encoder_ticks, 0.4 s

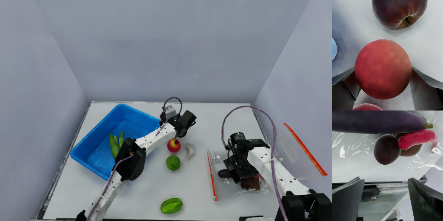R joints 5 79 54 -61 15 -16, 203 -342 100, 8 -26 -96, 34 -90 27, 66. L joints -43 148 132 -47 -45 -60, 490 -13 53, 71 31 -63, 45 -89 7, 72. Camera -81 -7 864, 66 2 -75, 2 -100 -1
2105,2946,2665,1350,2219,1861,66,1555,3728,3546,1511,1533,1362,72

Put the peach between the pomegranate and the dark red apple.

2105,2946,2665,1350,2219,1861,66,1562,3768,3596,1505,1535,1372,32
